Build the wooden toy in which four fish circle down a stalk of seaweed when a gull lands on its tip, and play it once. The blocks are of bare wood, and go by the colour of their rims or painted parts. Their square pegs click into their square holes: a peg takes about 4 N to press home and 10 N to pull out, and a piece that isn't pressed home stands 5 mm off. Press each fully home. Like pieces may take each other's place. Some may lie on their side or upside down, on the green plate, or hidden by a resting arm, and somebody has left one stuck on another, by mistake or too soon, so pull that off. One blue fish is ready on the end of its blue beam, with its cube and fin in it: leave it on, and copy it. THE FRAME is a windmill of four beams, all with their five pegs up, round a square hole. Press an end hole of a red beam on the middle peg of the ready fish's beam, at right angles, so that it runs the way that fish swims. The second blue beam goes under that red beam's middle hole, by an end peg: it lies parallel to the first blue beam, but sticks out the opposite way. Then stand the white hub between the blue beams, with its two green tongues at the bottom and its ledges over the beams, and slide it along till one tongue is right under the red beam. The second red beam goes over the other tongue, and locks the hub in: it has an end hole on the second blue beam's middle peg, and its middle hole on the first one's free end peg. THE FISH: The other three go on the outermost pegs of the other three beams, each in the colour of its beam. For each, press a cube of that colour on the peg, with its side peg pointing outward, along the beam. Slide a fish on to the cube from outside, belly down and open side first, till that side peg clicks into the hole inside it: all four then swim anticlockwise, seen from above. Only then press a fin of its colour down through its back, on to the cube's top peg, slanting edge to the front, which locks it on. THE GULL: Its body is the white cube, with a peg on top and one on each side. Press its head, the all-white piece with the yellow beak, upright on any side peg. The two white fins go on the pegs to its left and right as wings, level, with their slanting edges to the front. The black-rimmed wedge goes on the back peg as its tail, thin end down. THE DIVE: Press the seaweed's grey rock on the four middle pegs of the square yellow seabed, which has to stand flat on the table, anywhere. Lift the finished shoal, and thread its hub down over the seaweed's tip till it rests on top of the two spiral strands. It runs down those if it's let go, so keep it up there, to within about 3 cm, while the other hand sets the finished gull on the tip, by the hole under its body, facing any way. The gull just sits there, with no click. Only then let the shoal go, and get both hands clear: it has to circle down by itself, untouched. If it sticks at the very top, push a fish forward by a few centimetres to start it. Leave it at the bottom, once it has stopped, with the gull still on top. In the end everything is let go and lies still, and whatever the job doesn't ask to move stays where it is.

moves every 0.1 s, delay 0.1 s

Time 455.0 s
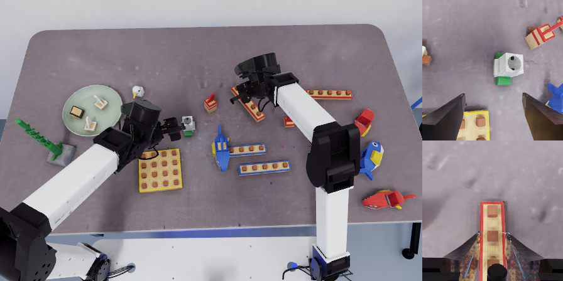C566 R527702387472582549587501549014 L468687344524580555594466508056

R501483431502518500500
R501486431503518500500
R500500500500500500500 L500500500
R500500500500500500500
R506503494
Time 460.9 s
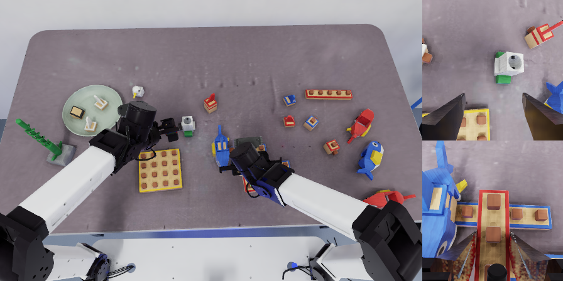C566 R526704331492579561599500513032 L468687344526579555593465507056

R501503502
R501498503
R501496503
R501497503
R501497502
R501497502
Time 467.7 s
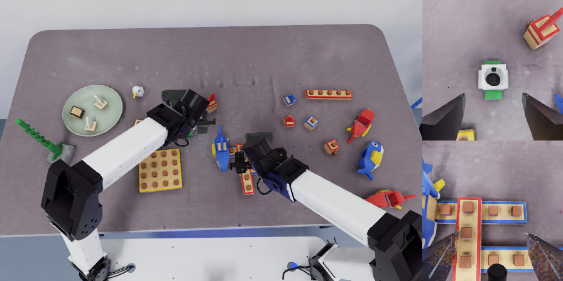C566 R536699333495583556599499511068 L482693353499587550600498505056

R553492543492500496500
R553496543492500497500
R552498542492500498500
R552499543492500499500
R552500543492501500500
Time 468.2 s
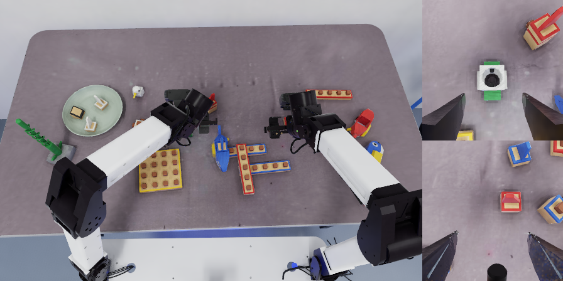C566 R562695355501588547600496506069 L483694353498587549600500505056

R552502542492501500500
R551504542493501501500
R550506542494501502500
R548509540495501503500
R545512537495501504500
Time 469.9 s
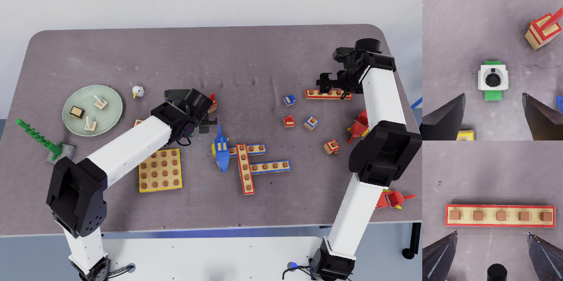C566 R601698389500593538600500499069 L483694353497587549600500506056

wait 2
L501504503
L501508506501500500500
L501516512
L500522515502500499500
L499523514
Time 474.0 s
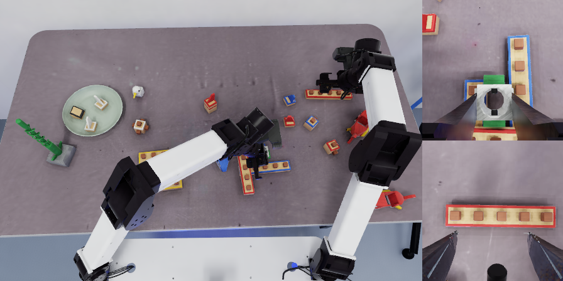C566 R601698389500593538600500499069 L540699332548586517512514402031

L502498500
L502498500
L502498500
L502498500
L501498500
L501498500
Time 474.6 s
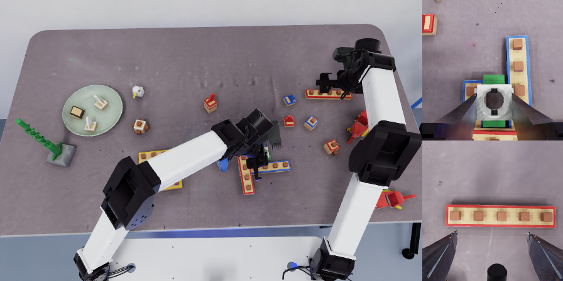C566 R601698389500593538600500499069 L540699331549586517511513401031

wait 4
L500501500
L501503501499500499490
L500506501
L499509500
L499509497
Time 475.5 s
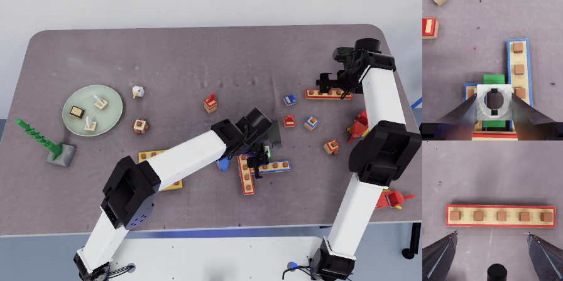C566 R601698389500593538600500499069 L540699332551585516511512401031

L499508496498500500490
L499507497495500500490
L499507498492500500490
L498509502491499500490
L497511503490499500490
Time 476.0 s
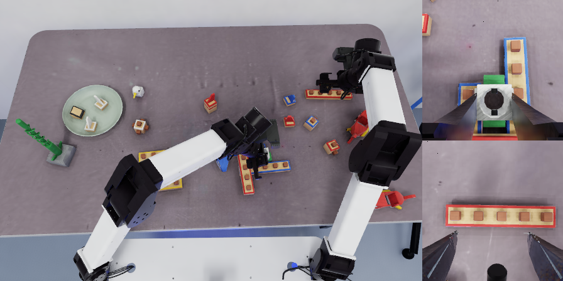C566 R601698389500593538600500499069 L541701332552585512511507401031

L498511501493500500490
L498509500496500501490
L499506499
L499504499
L498503499
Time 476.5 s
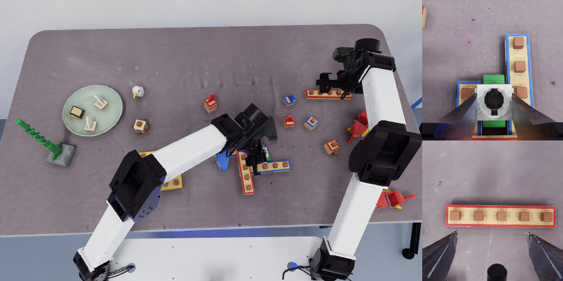C566 R601698389500593538600500499069 L540704333552585506511500401031

L498503499
L498503499
L498504499
L499503499
L499502499
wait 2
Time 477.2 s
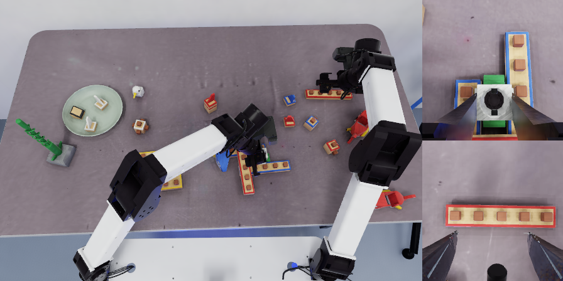C566 R601698389500593538600500499069 L540705332552586506511500401031

hold
L498501500
L497500500
L494500499
L491499499
L489499499
L489499499
L491499499
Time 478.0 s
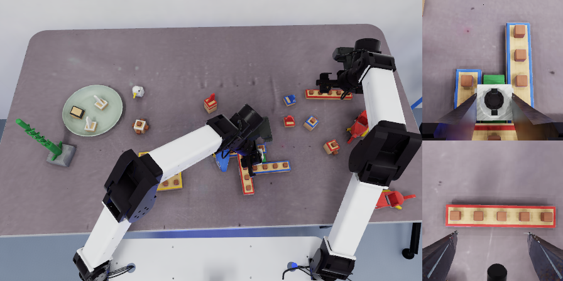C566 R601698389500593538600500499069 L536705332551586505512499401031

L494499500
L497499500
hold
hold
hold
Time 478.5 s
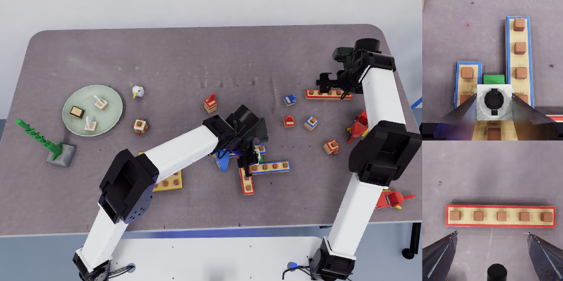C566 R601698389500593538600500499069 L535705332551586505512499401031

L500499500500500500517
L501499500500500500517
L501499500500500500514
hold
hold
hold
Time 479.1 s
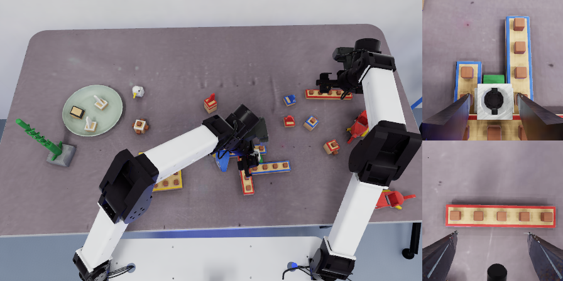C566 R601698389500593538600500499069 L535705332551586505512499401046

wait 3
R500505502
R499509505
R498518509
R498524512
R499524512501499500500
R500521510
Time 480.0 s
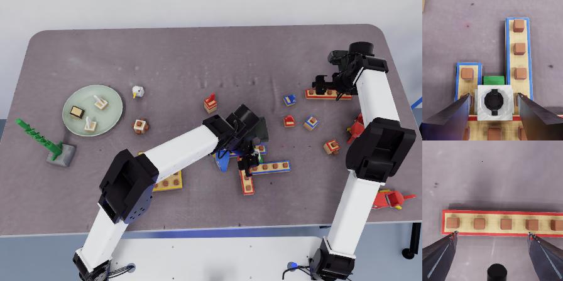C566 R600705392499593537600501500069 L535705332552586505512499401046

R501512507
R500508505
R500503504500500500460
R500502502500500500460
R500501499500500500460
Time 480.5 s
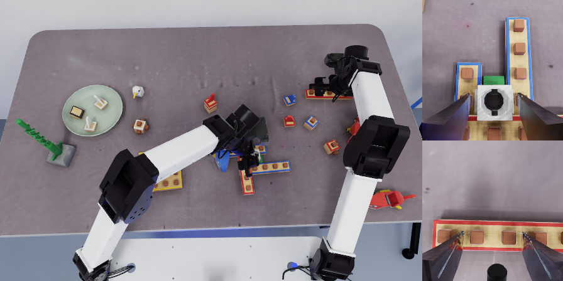C566 R600710394499593537600500500051 L535705332552586505512499401046

R500501499500500500460
R500501499500500500460
R500501499499500500460
R500496498 L497496500
R499491496498500500490 L494493499
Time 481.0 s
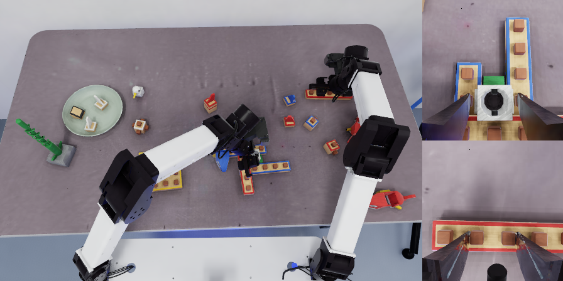C566 R600710394499593537600500501046 L535705332551586505512499401046

R494476492498495500490 L487480500
R489462488498490499490 L481468503500499498500
R476450476498478499490 L474456514501495494520
R466444468498470498490 L471451523502492490520
R456451459498461498490 L464459538503487485512
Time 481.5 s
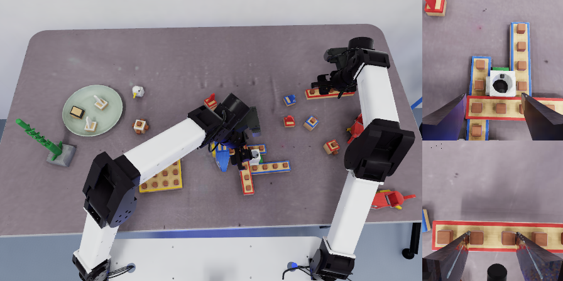C566 R594697388494594533598500518046 L527692335555583509516500401059

R451461453497457498490 L461469547504484482500
R447473448498453499490 L457487554506483481500
R446480447499452500490 L457497556508483480500
R444488447501451502490 L459513553509485482500
R444493447502451503490 L461522550510486483500
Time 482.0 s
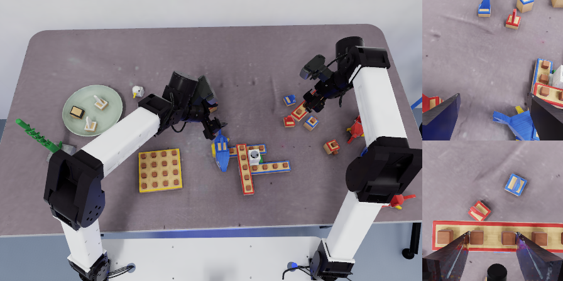C566 R571683365477596518565501576045 L506686358569566531541500409066

R445504448503453504490 L467534542509489486500
R447514450504455505490 L471542535507491489500
R455526459504463506490 L482534522505494493500
R461533468504469506490 L489523514503496495500
R474532481503481504490 L496507506502499497500
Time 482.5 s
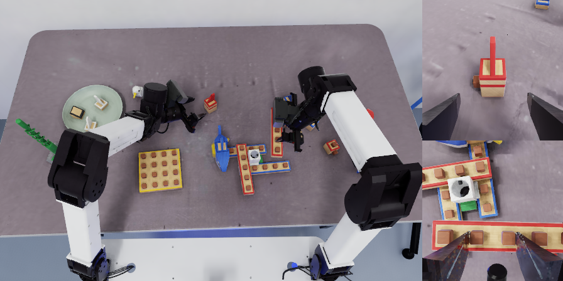C566 R547691341465593498503503600045 L491704374571552548556500417066

R484528490503490503490 L499502501
R493518497502496503490
R496510499
R497503500
R498500499
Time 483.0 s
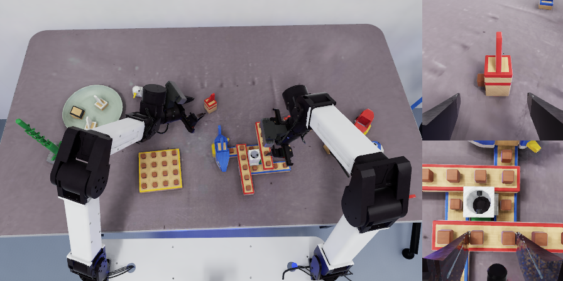C566 R542702337463593495489501599045 L491705374572550548556499417066

R498498499
R498498499
R499498499
R499498499
R499498499
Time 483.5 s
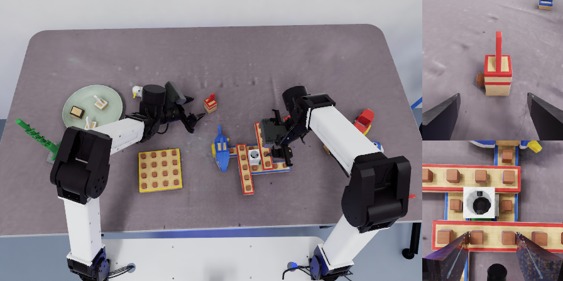C566 R542702337462592495489500599045 L491706374572550548556499417066

R499498500
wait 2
R500500501
R500501502
R499503502
R499505501
R500507501
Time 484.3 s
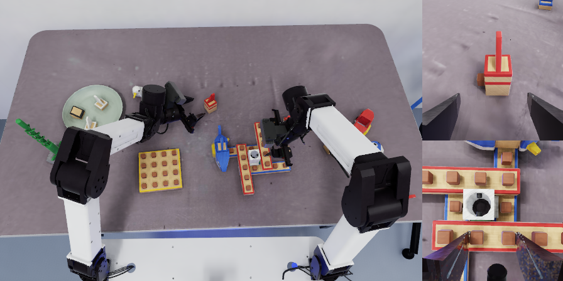C566 R541702337461592496489500599045 L491706374572550548556499417066

R500508500
R500509500
R500509500499499499490
R503510499499499497490
R507512499499500495490
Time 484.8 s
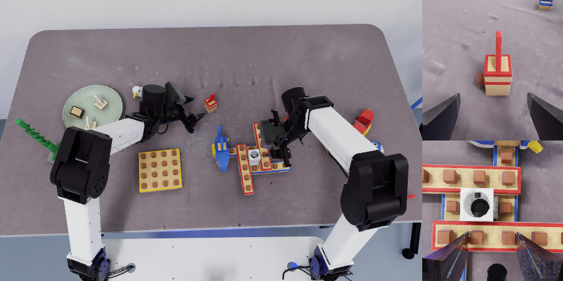C566 R541704337461592495488500599045 L491706374572550548556499417066

R510514499499500493490
R513516498499500491490
R516519497498500489490
R519522497498500487490
R521522497498500486490
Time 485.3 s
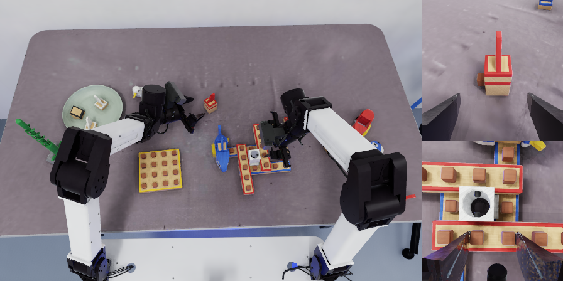C566 R541706337462592495488500599046 L491706374572550548556499417066

R521521496498500487490
R520520496497500487490
R520519496498500487490
R520520496498500487490
R520520496498500487490
R520519496498500487490
R520519497498500487490
R520519497498500487490
R520520496498500487490
R508508498499500495490
R496496500500500502490
R497498499499500502517
R499500500499500501517
R499500500499500501515
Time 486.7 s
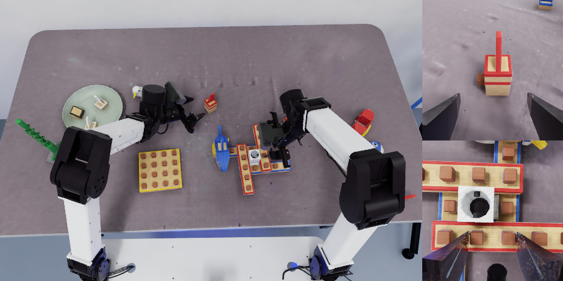C566 R541706337462592495488500599053 L491706374572550548556499417066

hold
R501502498
R501502498
R501502499
hold
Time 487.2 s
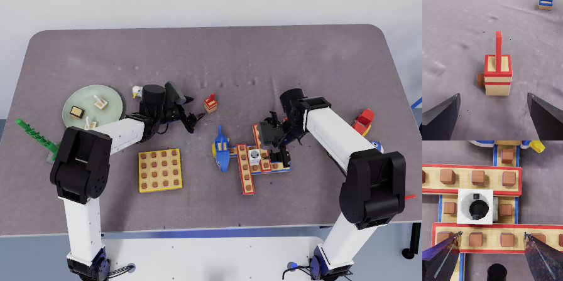C566 R541706337461592495488500599061 L491706374572550548556499417066

hold
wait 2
L504502503
L508505505
L515511510
L519515514500501501500
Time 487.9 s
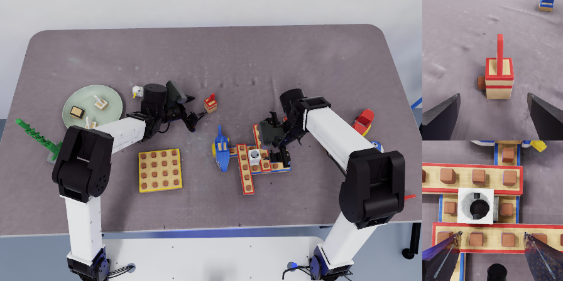C566 R541706337461592495488501599061 L492706376572549548556499417066

L518515514
L516513511
L510511507
L507508505
L503505503499499501460
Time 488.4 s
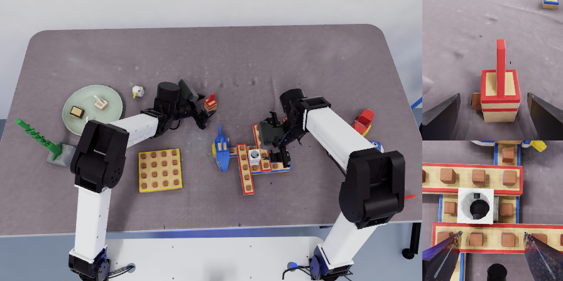C566 R541706337461592495488501599061 L500711380573549547555500416066

L501504501499499501460
L500504500499499501460
L500504500499500501460
L500504500499500501460
L500504500499500501460
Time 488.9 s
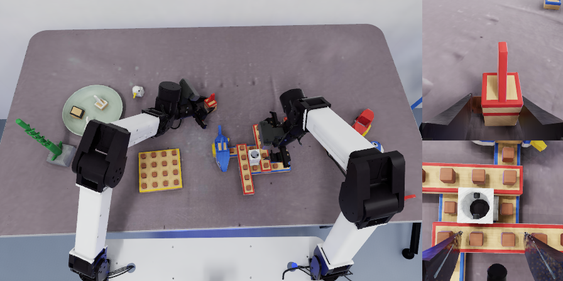C566 R541706337461592495488501599061 L501711381573550548555500416042

L500504500
L500504499
L500503499
L499503499
L499503499
L500503499
L500503499
L499503499
L499503499
L500502499
L500502499
L499502499
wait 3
R502495499500501499500
R505491498
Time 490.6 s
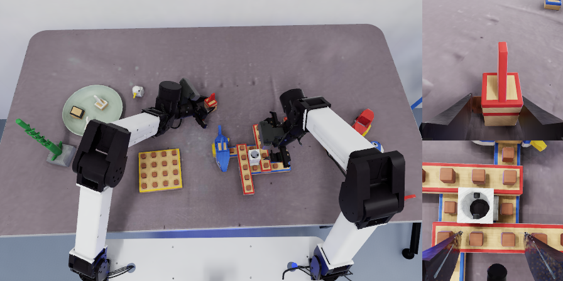C566 R541706337461592495488501599061 L501711381573550548555500416042

R512479498498505499500 L500497499
R518470498496509498500 L500493499
R525471497491524497470 L505480494498500500490
R530477494486537496470 L512467491
R535484493482548495481 L528453485501503499490
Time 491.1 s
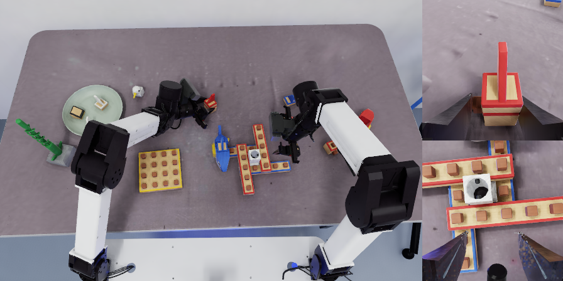C566 R549697337463593495507508599043 L501710379571553546556498417042

R536487492481552494500 L543443480504505498490
R536489492480554495500 L554444474505506497490
R535488492481555495500 L557451472504505497490
R535488492481556495500 L560460470504505497490
R535488492482555494500 L562465468504505497490
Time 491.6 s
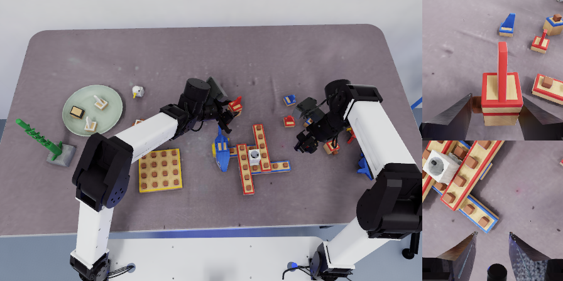C566 R566691334468595495576529558032 L522695366573555540549498413042

R536489493482555494500 L563471467504506497490
R536489493482555495500 L564476467503506496490
R536489492483556495500 L564483466503506496490
R536490491482556495500 L564485467503505496490
R536490492482556494500 L564489468503505495490
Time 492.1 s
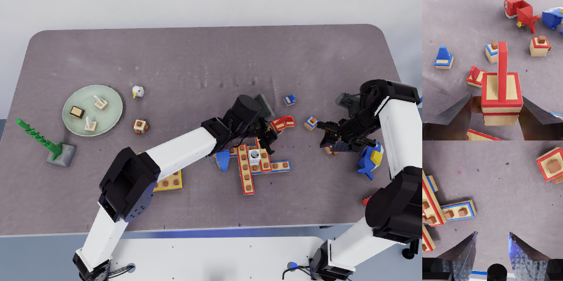C566 R583686331471596495592526471032 L552690348577555532539500408042

R537490492482556494500 L564493467503506495490
R534493493484553495500 L562503468502506495490
R532495493485550495500 L560510469502505495490
R515503494489537496500 L552516475502504494490
R501511493492526496500 L544518480502504494490
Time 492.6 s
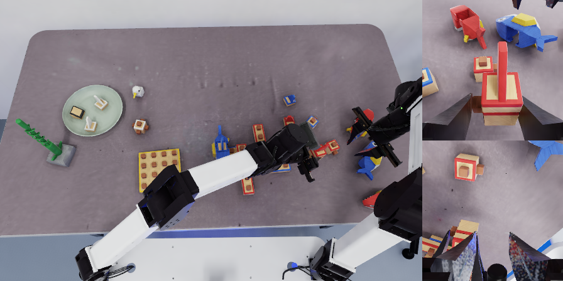C566 R598683328473596494542506410032 L581699330580554525529501404042

R491513495496512497500 L530514490502502494490
R490511497499505497500 L519509497503501494490
R494506499 L511499503503500493490
R499501500 L508492505503500493490
R502499500 L505490504502500495490
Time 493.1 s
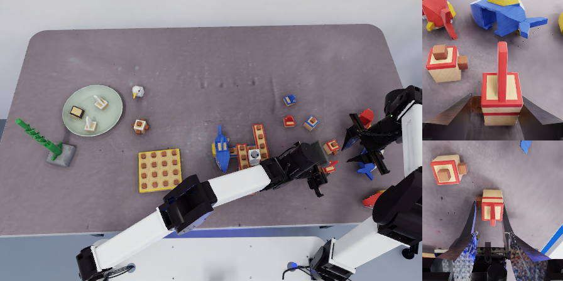C566 R594688326473596492527500404032 L590711325581553523526501404042

R502499499 L504490503501500496490
R502499500 L504490503501500496490
R503499500 L504490503501500496490
R502500500 L504490503501500496490
L503490503501501497490
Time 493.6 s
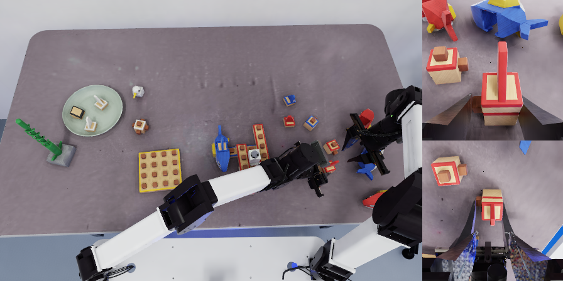C566 R595687326474596493527500404032 L590711325582552523526501404042

L503490503501501497490
L503491502501500497490
L503492501
L502494500
L501495500
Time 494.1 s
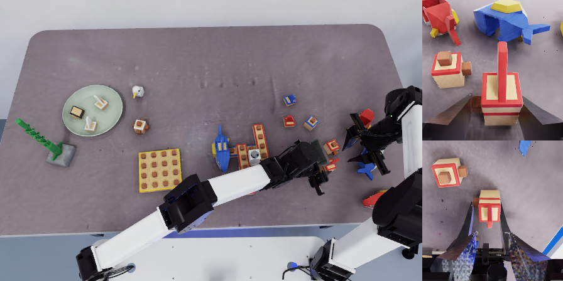C566 R595687326475596493527500404032 L591710326583551524527501404042

L501496499
L501497499
L500497499
L500498500
hold
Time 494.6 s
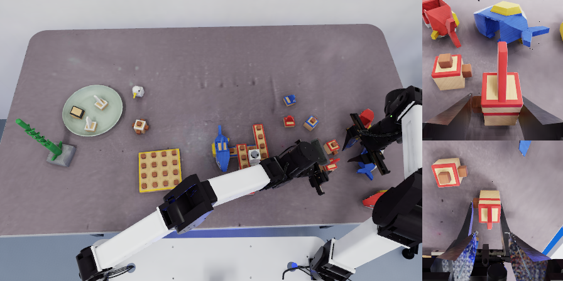C566 R595687326475596493527500404032 L591709326583550524527501404042

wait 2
L500502499
L500504499501500500490
L499509498501500501490
L497514498500500502490
L492523498498500506490
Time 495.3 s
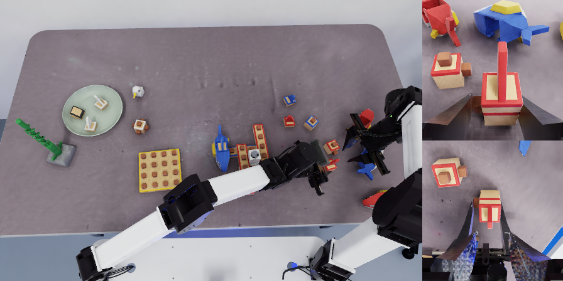C566 R595687326475596493527500404031 L591710326583550524527501404042

L488532497497499509490
L483543494496499513490
L478554492494499517490
L473566491493499521490
L468578488491499524490
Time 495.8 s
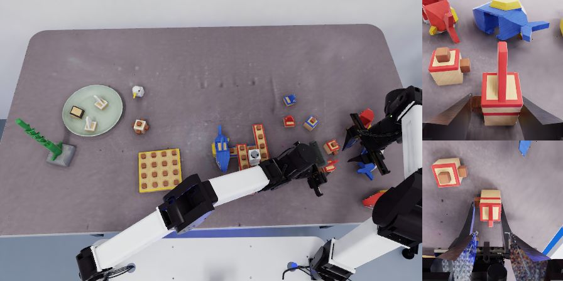C566 R595687326475596493527500404031 L590711326583550524527501404042

L466582487491499525490
L465585486490499526490
L465582487491499526490
L465581487491498525490
L465581487491498525490
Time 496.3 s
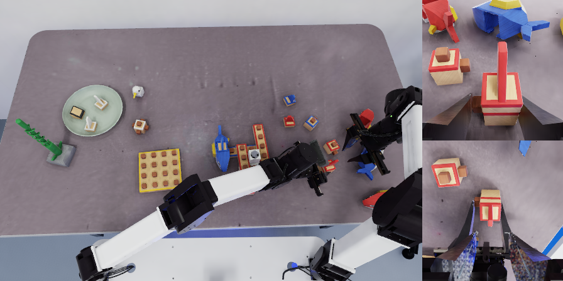C566 R595687326475596493527500404031 L591711326583551523527500404042

L465581487491498525490
L465581487491498525490
L465581487491498525490
L465581488491498525490
L465581487491498525490
R499505501 L465581487491498525490
R498510502501499500500 L465581487491498525490
R495519502 L465581487491498525490
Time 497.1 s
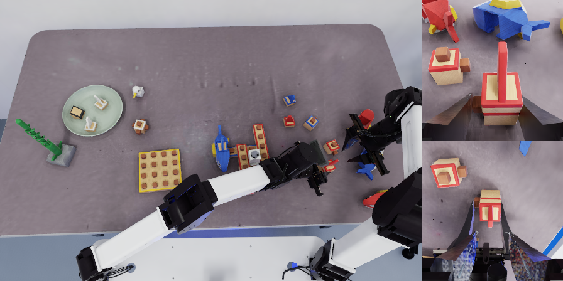C566 R595688326475596493527500404031 L591711326583551523527500404042

R492526502 L465581488491498525490
R492525502 L464581488492498525490
R493521501 L465581487492498524490
R496514501 L465581487492498524490
R497509501 L465581488491498525490
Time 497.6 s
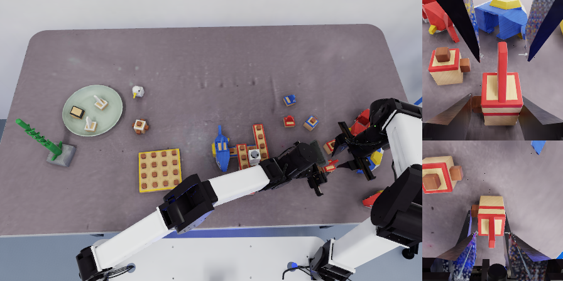C566 R591699325475597492528500404031 L591711326583551523527500404042

R498503501501500501470 L464581488491498525490
R498501500500500501470 L465581488491498525490
R498500500500500501483 L465581487491498525490
R499500500 L465581487491498525490
L465581487491498525490
